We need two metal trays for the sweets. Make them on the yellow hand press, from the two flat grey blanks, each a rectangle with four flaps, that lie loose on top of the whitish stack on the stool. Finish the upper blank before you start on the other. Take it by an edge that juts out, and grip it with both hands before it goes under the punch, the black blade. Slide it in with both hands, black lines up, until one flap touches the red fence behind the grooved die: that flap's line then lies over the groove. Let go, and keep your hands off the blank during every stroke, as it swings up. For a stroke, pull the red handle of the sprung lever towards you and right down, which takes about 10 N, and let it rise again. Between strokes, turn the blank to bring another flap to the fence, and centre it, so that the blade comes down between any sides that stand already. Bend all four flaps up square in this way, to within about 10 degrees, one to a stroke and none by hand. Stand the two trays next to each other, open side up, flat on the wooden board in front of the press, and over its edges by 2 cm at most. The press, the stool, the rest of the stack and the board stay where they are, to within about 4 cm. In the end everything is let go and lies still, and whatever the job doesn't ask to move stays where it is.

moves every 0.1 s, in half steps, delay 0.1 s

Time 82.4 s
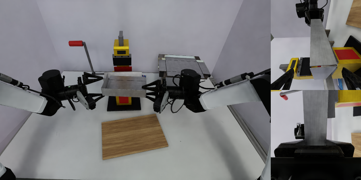C541 R508600357401504515504600494041 L466594367595506532495600496094

R490482504510492506500 L501532513487494501500
R492482503509496504500 L500530511487496501500
R497480503509498504500 L500528511487496501500
R497480503507500503500 L501528509488496502500
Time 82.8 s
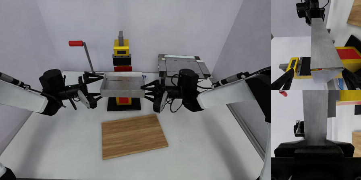C541 R507601357401503511503600495041 L466594368594506533495600496094

R500482506507502503500 L501526509488496502500
R500484506507504503500 L502516505493498501500
R500488504506504502500 L501508503
R500490504506504502500
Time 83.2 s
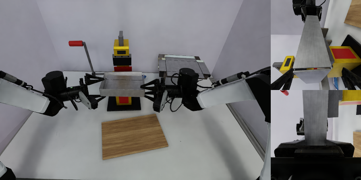C541 R507600357401503510502600496041 L466598369594508534495599491094

R500492504
R502494505
R503496503
R501496503
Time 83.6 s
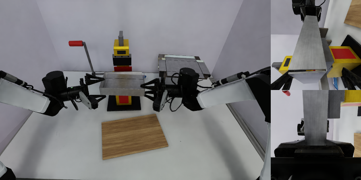C541 R507599357401502511501600498041 L466598370594508534495599490094

hold
hold
hold
hold
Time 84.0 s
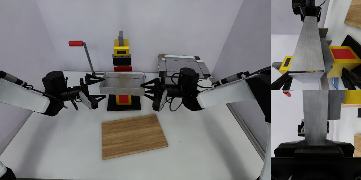C541 R507599358401501512501600498041 L466598370594508534495599490094

hold
R501500498500498500509 L504492500500500500460
L509488499500500500460
L508488501500500500460
R500500496 L504490500500500500481
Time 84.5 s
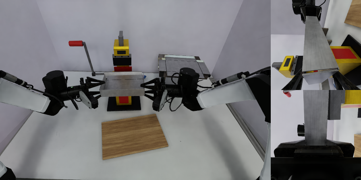C541 R507599358401501512501600499041 L466597370594508534495599490056

R500500496 L500492500500498500487
L498492499
R499506508 L497494507503496499500
R496512520 L494496515503494499500
R491516544 L491500533502488501506
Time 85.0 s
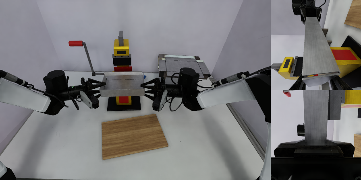C541 R507599358401501512501600499041 L467597370594509534494599490042

R486520566 L486504548502484501500
R485524574 L485510557500484500500
R485530572 L486514555498486499500
R489530554493502495500 L488514545496492498500
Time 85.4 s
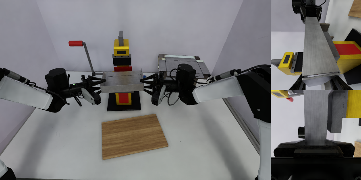C541 R506598366401499511499600501042 L466597375592508539495600492042

R491526544495502496500 L490510535496494498500
R494522530495502496500 L492504525
R493522523494502498500 L493504517
R494524515494502498500 L494506510
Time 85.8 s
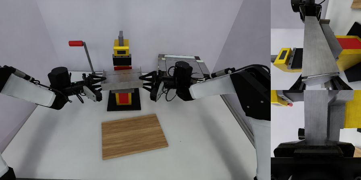C541 R505599372401500511500600501042 L465598381590508542495600492041

R495524513494502498500 L494506508
R495524511494502498500 L495504507
R495522511494502498500 L494504504
R494524508495502496500 L494504504
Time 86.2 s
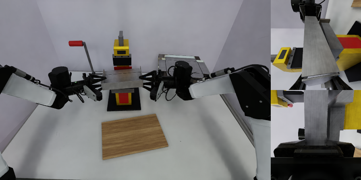C541 R505599373401500511500600501042 L465598382590508543495600492041

R494522508495502496500 L494506504
R494522508494502498500 L494504504
R496522505494502498500 L497504503
R498522504494502498500 L497504501
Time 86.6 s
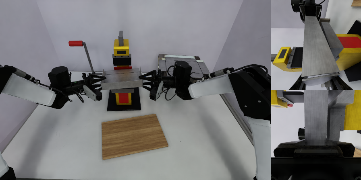C541 R505599373401499510500600501042 L465598382590508543495600492041

R498520504495502496500 L497504501
R498520504493502495500 L499504502
R498520504493504497500 L500504500
R498518504493504497500
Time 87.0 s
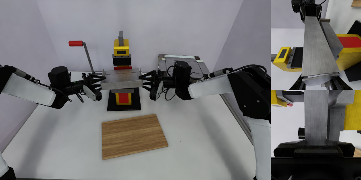C541 R505600373400499509499600501042 L465598382590508542495600492041

R500518504493504497500
R500518504493504495500 L500504500
R500518504493504495500
R500518504493504497500
R498518504493504497500
R498518504493504497500
R500516504494504498500
R500516504495504496500
R500516504495504496500
R500516504494504498500
R500516504494504498500
R500516504494504498540 L500504500498500499540
R500516504494504498540 L500504500498500499540
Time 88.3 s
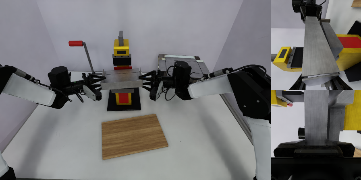C541 R505600374401500510500600501047 L465598382590508542496599490047

R501508498496500498540 L500500500506502502540
R504484486502492501516 L501488498517502505516
R505472483505490504511 L502482496521504507511
R503470482505488504500 L502482496521504507500
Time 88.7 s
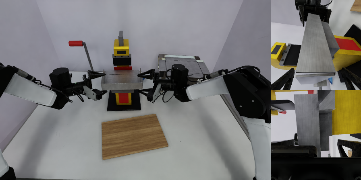C541 R504606376401503516503600496094 L464601383590510543498598480093

R505470483505490504500 L502482496521504507500
R504472486505492504500 L501482498518502503500
R504472491505496504500 L501482498514502502500
R502474494506498502500 L501484498511502500500
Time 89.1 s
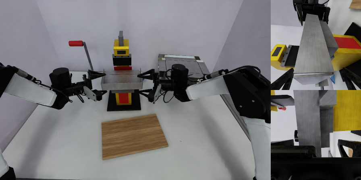C541 R504605374401503512502600496095 L465601383590510543496599486095

R503482497 L501486498507502499500
R502494501 L501488498
R501504503 L501490498
R501512503 L501492498
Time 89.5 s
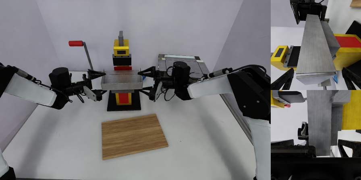C541 R504601373401501510501600499095 L465600383590509543495599489095

R501512503 L499494497
R501510503 L501494498
R500508504 L498496499
R500506504
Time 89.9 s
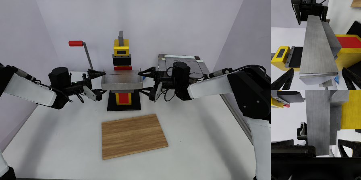C541 R504601373401501510501600499095 L465599383590508542495599490095

R500506504
R500506504
R500506504
R500506504
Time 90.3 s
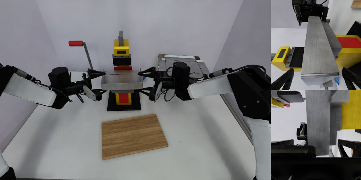C541 R504601373401501510501600499095 L465599382590508542496599491095

R507506509 L487502505
R514506514498504499500 L475502507
R531504526498508499500 L449502513
R546504536498512499500 L430502518
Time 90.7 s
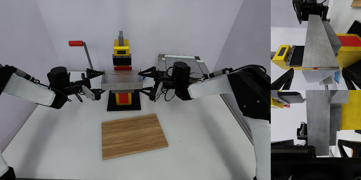C541 R505601374401501511501600499095 L462599383590508543496599490095

R562498532498512499500 L416486519497500501500
R573492522498512499500 L413472516495502502500
R578486504500522500500 L423440509488502504500
R577468491504530500500 L429414503483502504500
